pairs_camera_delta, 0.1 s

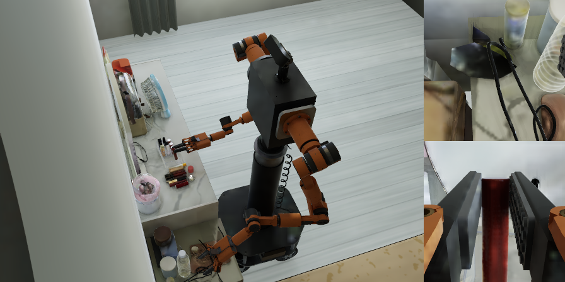R -196 44 2233, -90 29 -31, -42 -70 58, 17. L -45 567 1858, -69 63 36, -30 -70 65, 72. Base. Camera 1839, 0 -66 -76

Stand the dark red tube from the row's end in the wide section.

R: position x=-16 y=+2 z=+3 rotation rx=-2.9 ry=-1.7 rz=+5.0 grip=-13 | L: position x=+0 y=+0 z=+0 rotation rx=+0.0 ry=+0.0 rz=-0.1
